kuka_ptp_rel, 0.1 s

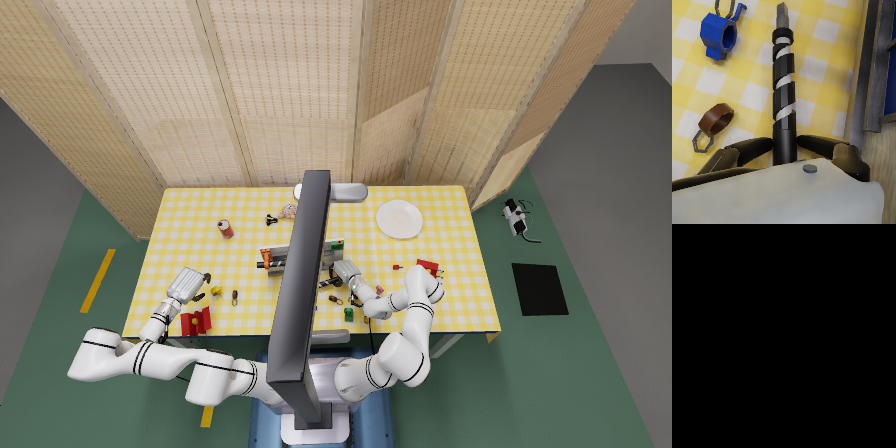R joints 58 -95 3 -88 -34 53 -20, 407 -69 32, -14 48 -86, 96 29 1, 21, tips -7 78 132, -5 123 139, -14 89 85, -32 88 81, -51 93 79. L joints -16 -51 2 -93 101 73 1, 330 374 193, 19 -32 -93, 87 -38 31, 33, tips 13 68 134, 16 123 141, 20 86 84, 37 87 77, 56 94 73. Camera -163 -44 1365, 53 -3 -85, -5 -100 1

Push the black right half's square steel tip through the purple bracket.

R: PTP_REL {A1 -0.23, A2 -0.60, A3 -0.07, A4 0.54, A5 -0.29, A6 0.06, A7 0.03}
R: GRIP(0.0)
L: GRIP(37.5)
